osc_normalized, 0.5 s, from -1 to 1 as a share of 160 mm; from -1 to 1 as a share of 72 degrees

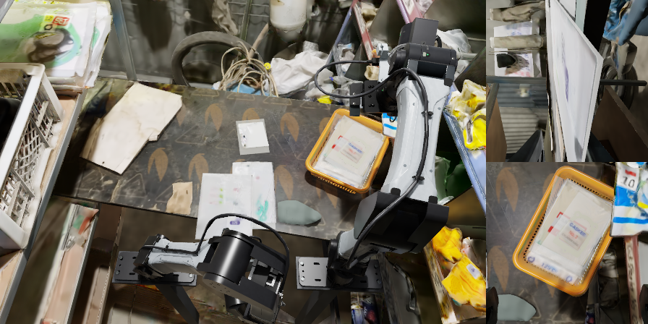R 281 -280 311, 47 -2 -88, -1 -100 2, 98. L 90 54 15, 97 20 -15, -14 -5 -99, 28. Camera -255 -11 883, 56 3 -83, 4 -100 -1

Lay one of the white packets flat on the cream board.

[0.000, 0.000, 0.000, 0.000, 0.000, 0.000, -1.00, 0.129, -0.017, 0.474, 0.084, 0.047, -0.044, 1.00]
